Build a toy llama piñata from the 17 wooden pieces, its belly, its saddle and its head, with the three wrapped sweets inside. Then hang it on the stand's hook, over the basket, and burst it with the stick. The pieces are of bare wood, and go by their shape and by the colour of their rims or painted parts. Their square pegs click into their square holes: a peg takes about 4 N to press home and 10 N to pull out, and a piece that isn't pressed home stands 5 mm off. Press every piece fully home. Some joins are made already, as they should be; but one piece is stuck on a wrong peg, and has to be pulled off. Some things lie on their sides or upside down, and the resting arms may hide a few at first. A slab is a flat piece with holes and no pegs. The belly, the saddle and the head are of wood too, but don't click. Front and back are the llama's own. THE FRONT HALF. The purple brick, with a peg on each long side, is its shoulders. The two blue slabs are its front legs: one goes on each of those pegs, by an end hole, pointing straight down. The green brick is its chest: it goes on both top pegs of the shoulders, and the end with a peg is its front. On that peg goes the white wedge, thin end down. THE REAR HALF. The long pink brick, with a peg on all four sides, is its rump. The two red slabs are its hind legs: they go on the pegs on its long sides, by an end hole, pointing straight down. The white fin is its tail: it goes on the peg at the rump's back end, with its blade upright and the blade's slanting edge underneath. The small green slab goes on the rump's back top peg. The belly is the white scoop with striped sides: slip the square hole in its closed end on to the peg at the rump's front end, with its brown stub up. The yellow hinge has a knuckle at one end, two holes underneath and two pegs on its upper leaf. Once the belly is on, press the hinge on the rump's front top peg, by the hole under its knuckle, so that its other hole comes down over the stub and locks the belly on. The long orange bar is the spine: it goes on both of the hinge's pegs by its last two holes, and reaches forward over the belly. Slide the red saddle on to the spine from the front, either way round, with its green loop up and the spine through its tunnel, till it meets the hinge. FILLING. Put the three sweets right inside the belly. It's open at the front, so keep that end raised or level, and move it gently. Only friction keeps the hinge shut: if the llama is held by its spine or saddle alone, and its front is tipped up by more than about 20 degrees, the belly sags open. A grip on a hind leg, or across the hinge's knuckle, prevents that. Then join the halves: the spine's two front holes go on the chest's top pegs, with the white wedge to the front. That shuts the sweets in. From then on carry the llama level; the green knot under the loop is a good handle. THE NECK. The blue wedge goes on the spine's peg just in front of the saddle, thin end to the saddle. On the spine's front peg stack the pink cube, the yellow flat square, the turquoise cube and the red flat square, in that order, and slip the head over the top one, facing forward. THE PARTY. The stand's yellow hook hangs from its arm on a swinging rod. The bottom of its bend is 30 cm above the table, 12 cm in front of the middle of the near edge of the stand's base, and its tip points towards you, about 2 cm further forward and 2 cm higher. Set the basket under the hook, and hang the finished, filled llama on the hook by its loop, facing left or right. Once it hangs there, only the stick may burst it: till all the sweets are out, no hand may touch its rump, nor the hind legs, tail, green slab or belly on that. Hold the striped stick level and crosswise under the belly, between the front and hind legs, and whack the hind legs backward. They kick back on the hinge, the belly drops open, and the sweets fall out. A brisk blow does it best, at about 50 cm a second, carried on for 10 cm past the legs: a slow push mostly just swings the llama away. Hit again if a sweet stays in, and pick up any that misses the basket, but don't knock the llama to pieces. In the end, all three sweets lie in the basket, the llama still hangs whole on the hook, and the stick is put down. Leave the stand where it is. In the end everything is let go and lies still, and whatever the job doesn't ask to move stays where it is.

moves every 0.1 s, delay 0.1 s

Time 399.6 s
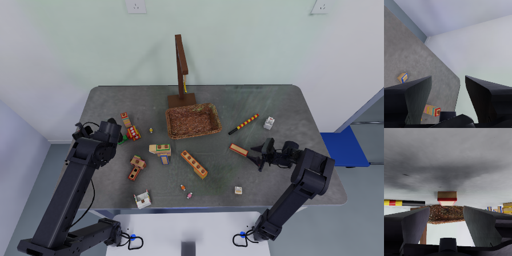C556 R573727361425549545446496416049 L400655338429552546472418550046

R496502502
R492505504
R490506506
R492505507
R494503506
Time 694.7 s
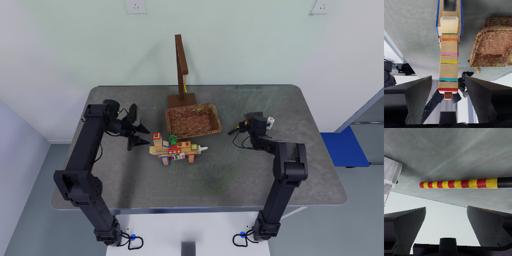C556 R580720406512551585402517504061 L453679357573568504492503600046

R534498491514519505500
R531498490514518504500
R527498490513516504500
R521499491511513504500
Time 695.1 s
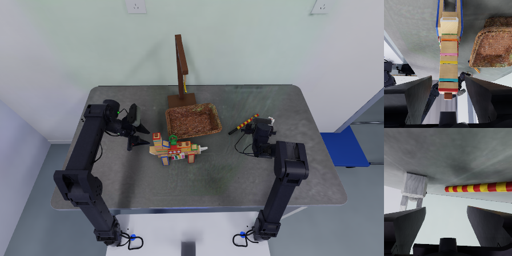C556 R591721402528539588404509526061 L453679357573568504492503600046

R518500494509511503500
R516500495507509502500
R514501496506507502500
R512501497506507501500
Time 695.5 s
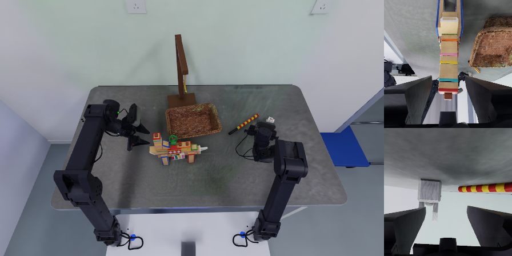C556 R596722400536533587407502537061 L453679357573568504492503600046

R511501497505506501500
R510500496505506501500
R511500496505506501500
R510501497504505501500
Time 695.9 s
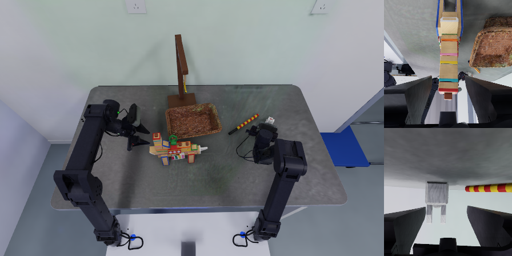C556 R599723399540529587409499542061 L453680357573568504492503600046

R507500498502504500500
R505499498502503500500
R503498498
R503498499
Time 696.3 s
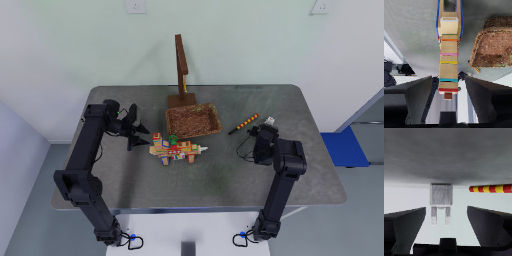C556 R601724399542528587410498544061 L453679357573568504492503600046

R503499499
R503499499
R503499499
R503498499
R502499499
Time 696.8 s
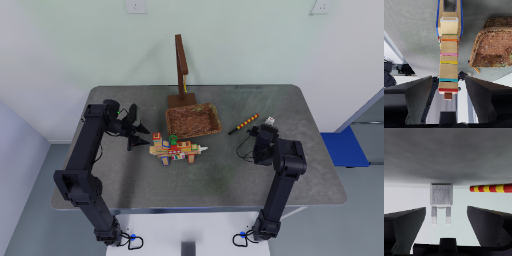C556 R601724399542528586410497544061 L453679357573568504492503600046

hold
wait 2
R508503503501502500500
R513506507502503501500
R511504506502502501500
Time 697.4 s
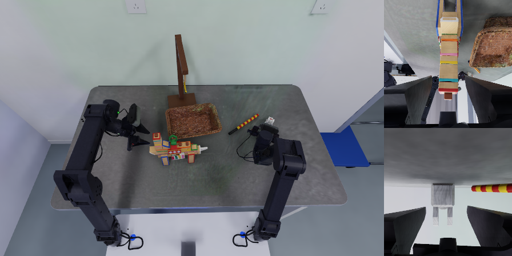C556 R602725400544527586411497546061 L453679357573568504492503600046

R507502508
R506501510
R505502509
R504503507
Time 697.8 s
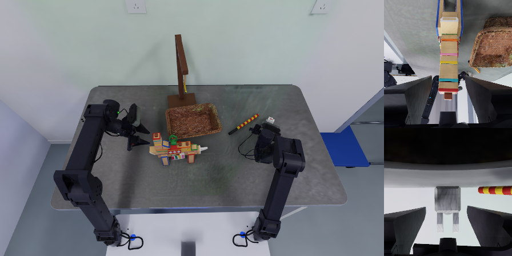C556 R606726403545525586412495548061 L453679357573568504492503600046

R503503507
R503503507
R503503506
R501503504
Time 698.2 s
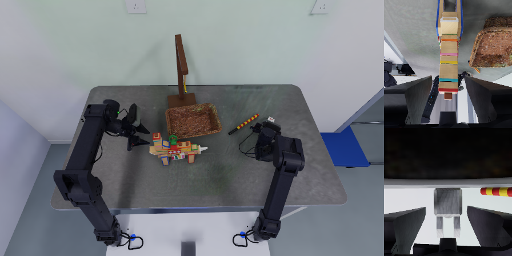C556 R607726405545525586412495548061 L453679357573568504492503600046

R501503504
R502503504
R501502503499499500460
R500502501499499500460
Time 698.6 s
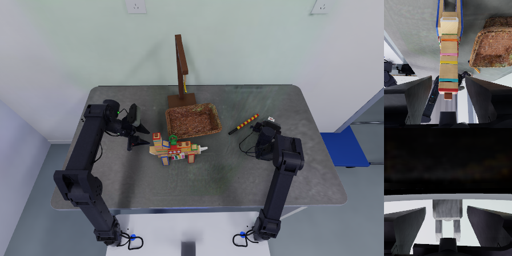C556 R608727407545525586412495548053 L453679357573568504492503600046

R500501501499499500460
R500501501499500500461
R500501501499500500460
R500501500500500500461
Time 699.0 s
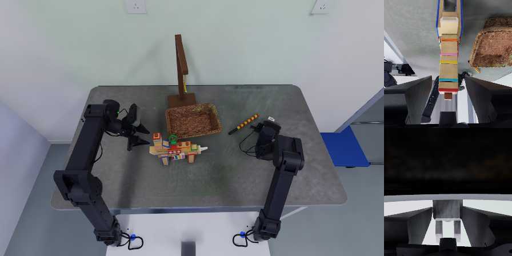C556 R608727407545526586412495548041 L453679357573568504492503600046

hold
hold
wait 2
R497488502499498500490 L491500504500498500500
R494475504 L483500507500495500500
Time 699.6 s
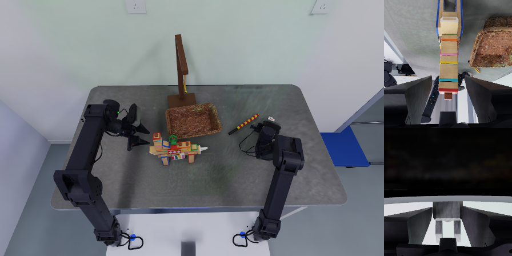C556 R608727407545526585412495548041 L453679357573568505491503600046

R482472510499493499490 L478501509500493500500
R471477516499489499490 L478501508500493500500
R465484518498486499490 L479501508500493500500
R464487517498486499490 L477501507500493500500
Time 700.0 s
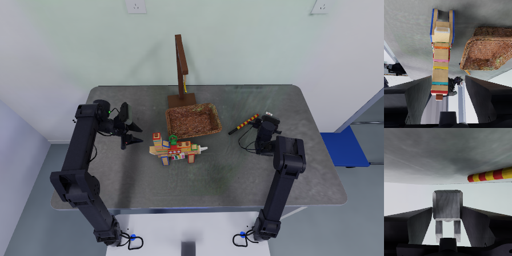C556 R601719410537527589408496540041 L444679360572569511482502598046

R464486516499486499490 L475501507500492499500
R463488516498485499490 L474501507499492499500
R475490511499490499490 L484500505500495499500
R475490509500490499490 L496500502
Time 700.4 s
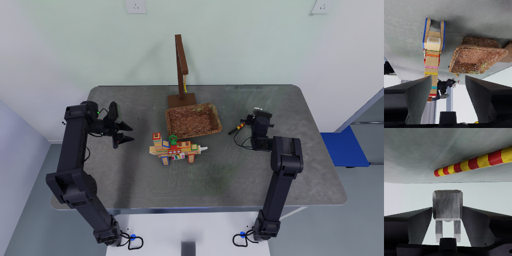C556 R588716416522530593403497524041 L434680362570569519472502596046

R469488510500488499490
R462486512500486499490 L502499501
R471488509500489499490 L502498501
R472488506500490499490 L502498501
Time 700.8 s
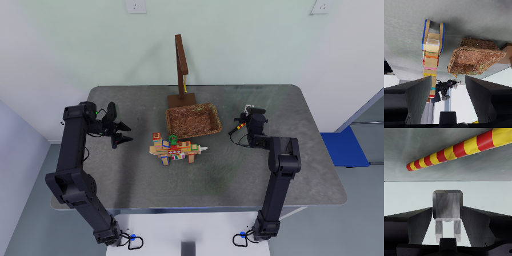C556 R577714419509531595401497510041 L433680362570569519471503596046

R469487506500489499490 L502498501
R461484508500486499490 L502498501
R471487506500489499490 L502499501
R473487503500490499490 L501499501
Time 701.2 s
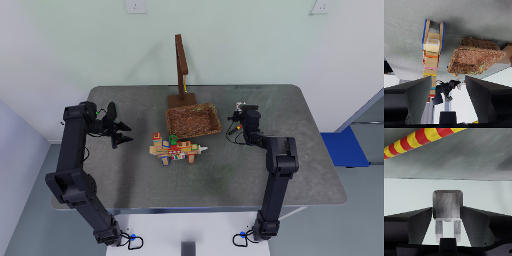C556 R566711420496533594400498496041 L434680362570569519471503596046

R469486502500489499490
R461483503501486499490
R470486502501489500490
R473487500501489500490
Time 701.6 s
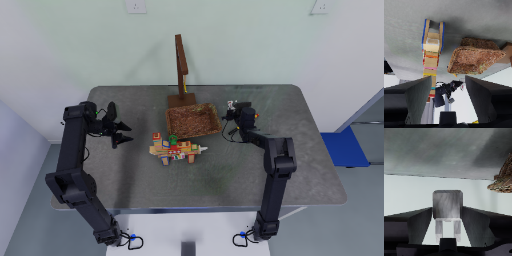C556 R553708421482534592402498481041 L434680362570569519471503596046

R469485499501488499490
R461481498501486499490
R470484498501489500490
R472486497501490500490
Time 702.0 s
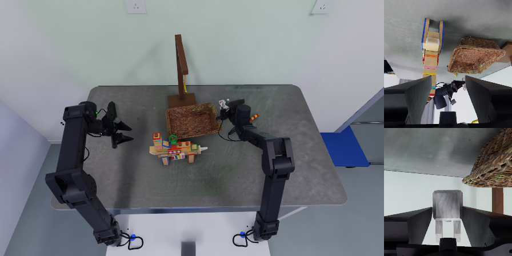C556 R543705420471535589405498469041 L434680362570568519471503596046

R470485496501489500490
R462482494501486500490
R470484495501489500490
R473484493501489500490
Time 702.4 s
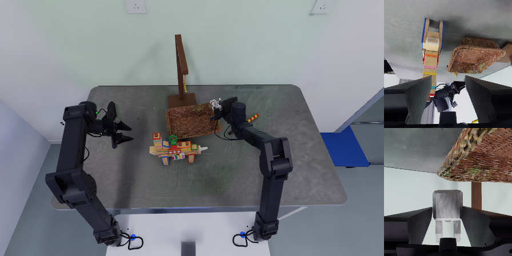C556 R532701418459536584410498457041 L434680362571568519471503596046

R470483491501488500490
R464481489502486500490
R472484492502489500490
R474484491501490500490
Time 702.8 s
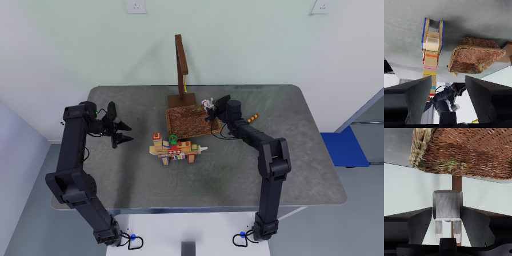C556 R521697415448536577417497445041 L434680362571568519471503596046

R472482488501489500490
R465479485502486501490
R473483488502488501490
R476484487502489501490
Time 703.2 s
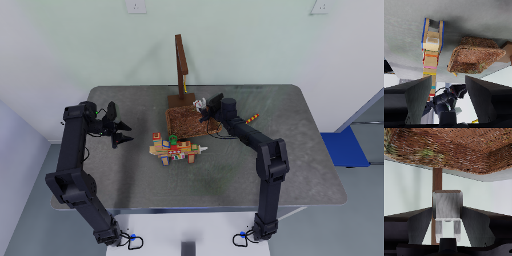C556 R511693410438536570425497434041 L434680362571568519471503596046

R473482485501489501490
R466478481502486501490
R474482485502489501490
R478484485501489501490
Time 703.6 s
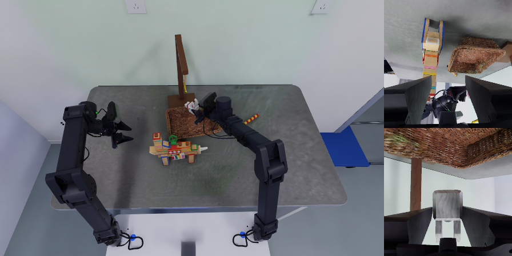C556 R501689405429535561434496425041 L434680362571568519471503596046

R476482482501488501490
R470478477502486501490
R476483482502489501490
R479482482502489502490
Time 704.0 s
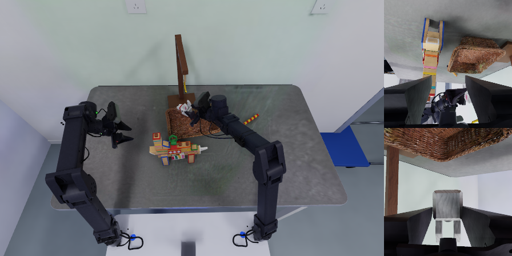C556 R493685398421535550445496417041 L434680362571568519471503596046

R478481479501489502490
R473478474501486502490
R479481479502489502490
R482482479502489502490
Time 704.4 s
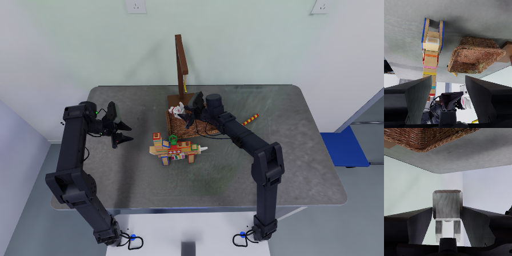C556 R485680391414533539457495410041 L434680362571568519471503596046

R481481477501489502490
R476477470501486502490
R481481477502489502490
R485482477502489502490
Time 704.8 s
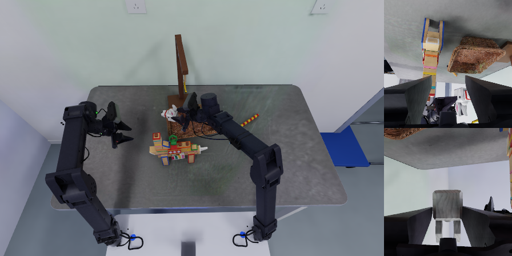C556 R478675383409532528469494405041 L434680362571568519471503596046

R484481474501488502490
R480477468501486503490
R484481474501489503490
R487482475501490502490
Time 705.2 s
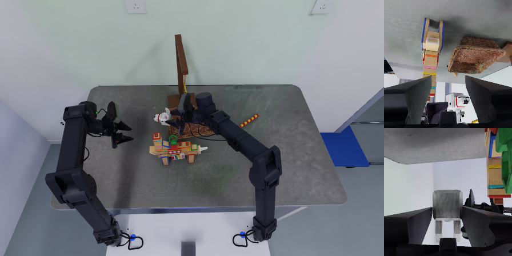C556 R472670374406530516482493402041 L434680362571568519471503596046

R488481474501489502490
R487479471501488503490
R488480473501489503490
R494487484501493502490
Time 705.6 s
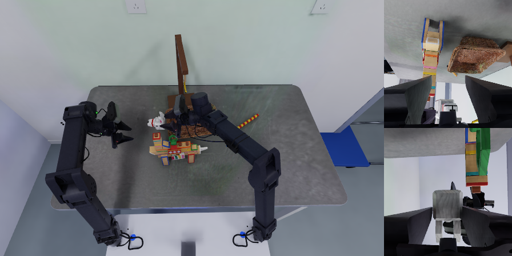C556 R467666366404529504493493400041 L434680362571568519471503596046

R496493486501494502490
R496497485501494502490
R495497485501494502490
R495496486502494503490
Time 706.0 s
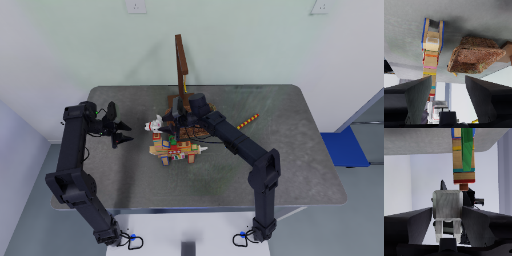C556 R465665362404528499499493400041 L434680362571568519471503596046

R496496486501495502490
R496497486500494502490
R495498486500494502490
R496499486500494502490
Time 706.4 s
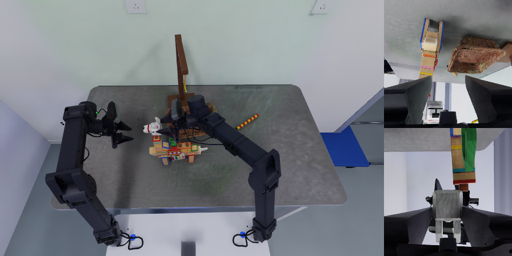C556 R464665359404526496503494400041 L434680362571568519471503596046

R496499488500495501490
R498498491500497501490
R499496494
R500495496
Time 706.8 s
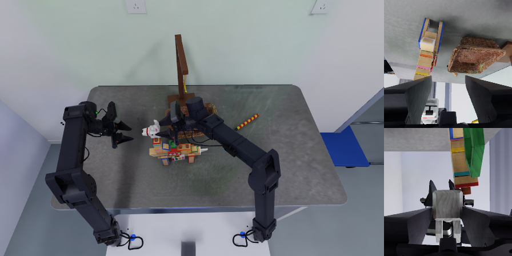C556 R463666357404526493506493400041 L434680362571568519471503596046

R500494496
R499494496
R499494496
R500494496
R500494496
R499494496
R499494496
R500494496
R500494496
R499494496
R499494496
R500494496
R500494496
R499494496
R499494496
R500494496
R500494498
R499494500
R499493502
R500494502
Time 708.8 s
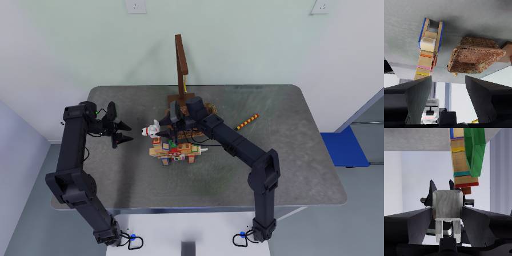C556 R463666358404526493505494400041 L434680362571568519471503596046

R500494502
R500494502
R500494502500497501490
R500494502500497501490
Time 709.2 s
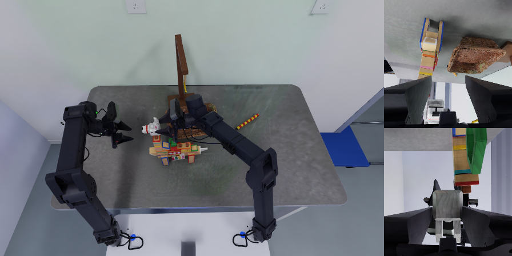C556 R463666360404526493505494400041 L434680362571568519471503596046

R500494502
R500494501
R500493501
R501490503
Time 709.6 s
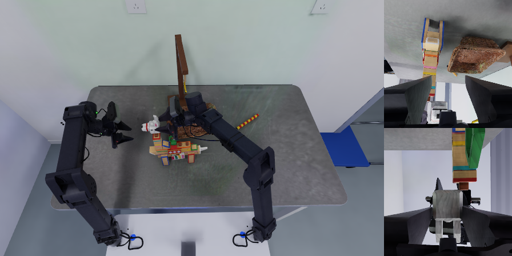C556 R463665362404526492506493400041 L434680362571568519471503596046

R501488501
R501487498
R500488496
R500490496
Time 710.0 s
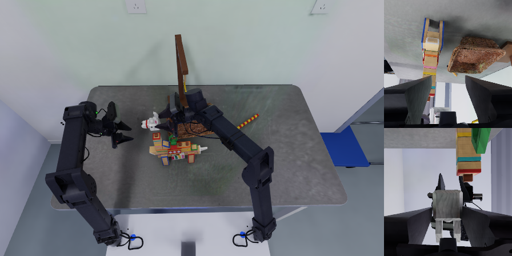C556 R463661363404526493506493400041 L434680362571568519471503596046

R500494497
R500496497
R500496497
R500496497
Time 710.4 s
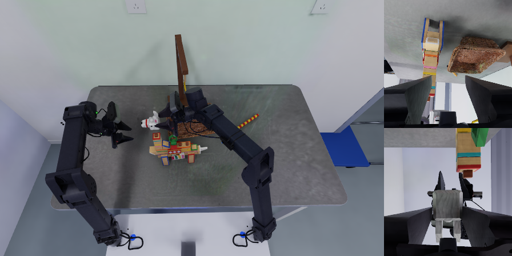C556 R463660363404526493506493400041 L434680362571568519471503596046

R500496497
R500496497
R500496498
R500496498
R500497498
R500497498
R500497498
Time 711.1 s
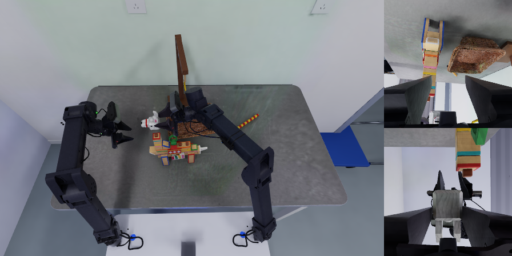C556 R463660363404526492507493400041 L434680362571568519471503596046

R500498498
R500499498
hold
hold
R500498499
R500498499
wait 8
R501502494
R502503488
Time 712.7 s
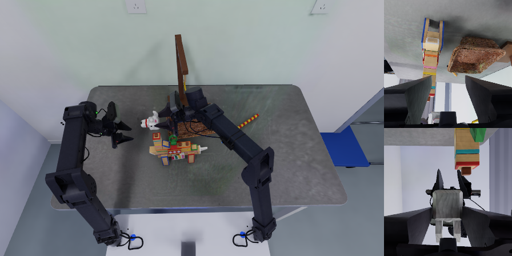C556 R463660363404525491507493401041 L434680362571568519471503596046

R501502485
R500501486500500500490
R500500493
R501503496
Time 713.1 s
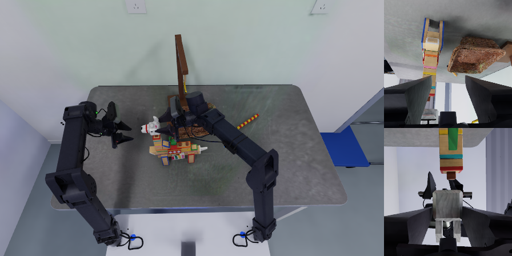C556 R464661357404525489509493401041 L434680362571568519471503596046

R501505496
R500506497
R500505499
R500504501
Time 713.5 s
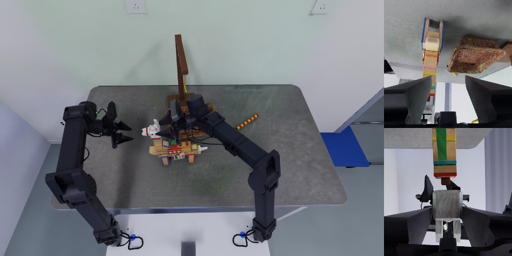C556 R464663355404526489509492401041 L434680362571568519471503596046

R500505502
R500506502
R500504502
R500502502
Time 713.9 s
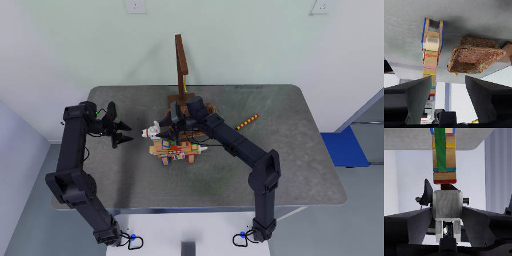C556 R464665355404526489509492401041 L434680362571568519471503596046

R500501502
R501502501
R501501501
hold
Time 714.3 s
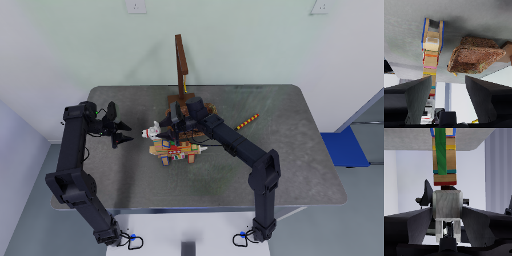C556 R464666355404526489509492401041 L434680362571568519471503596046

hold
hold
hold
hold
hold
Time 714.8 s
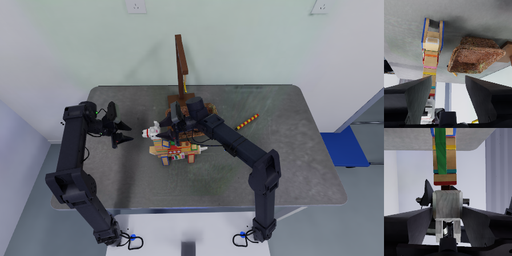C556 R464666355404526490509493401041 L434680362571568519471503596046

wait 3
R500501501
R501502501
R501502501
hold
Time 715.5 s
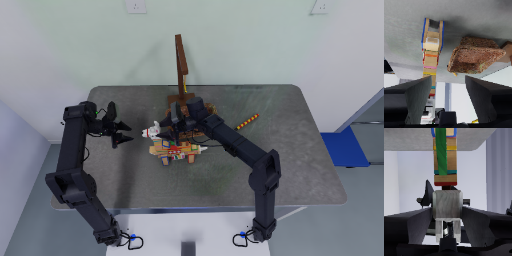C556 R464666356404526490508493401041 L434680362571568519471503596046

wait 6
R499501500
R499502500
R499503500
R500504500
